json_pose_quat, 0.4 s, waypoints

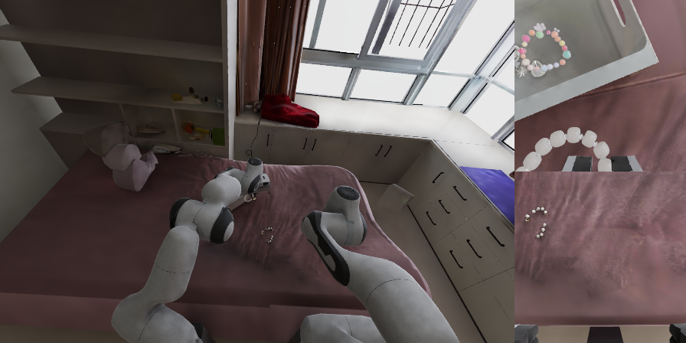R 337 -280 356, 4 2 -100, -1 -100 -2, 78. L 693 25 145, 5 3 -100, 35 -94 -1, 12. Camera -111 -7 1148, 71 1 -71, 4 -100 3
{"right": {"position": [0.337, -0.280, 0.356], "rotation": [0.009, -1.000, 0.004, -0.018], "gripper": 0.078}, "left": {"position": [0.693, 0.025, 0.145], "rotation": [0.009, -0.984, -0.176, -0.029], "gripper": 0.012}}

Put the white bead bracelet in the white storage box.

{"left": {"position": [0.716, 0.133, 0.173], "rotation": [0.003, -0.956, -0.294, -0.007], "gripper": 0.009}}
